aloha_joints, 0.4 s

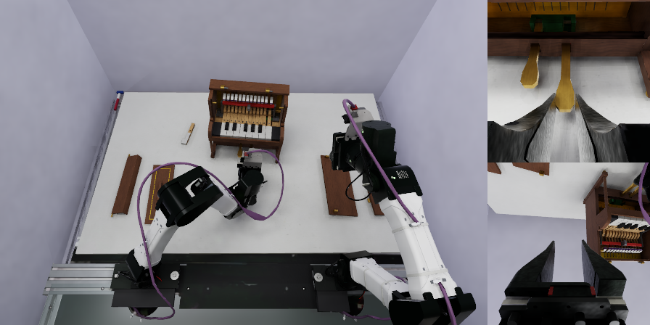R joints 9 58 65 -43 -2 0, 288 -252 276, 80 15 -59, -18 98 0, 36. L joints -54 128 56 58 -48 -8, 399 -12 45, 99 -6 -15, -6 -100 -2, 18. Camera -159 19 971, 51 -1 -86, 1 -100 1
[-0.936, 2.232, 0.986, 1.018, -0.845, -0.146, 0.19, 0.164, 1.013, 1.138, -0.750, -0.026, 0.003, 0.38]

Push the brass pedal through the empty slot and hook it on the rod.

[-0.922, 2.232, 0.997, 1.018, -0.822, -0.155, 0.00, 0.164, 1.013, 1.138, -0.750, -0.026, 0.003, 0.39]
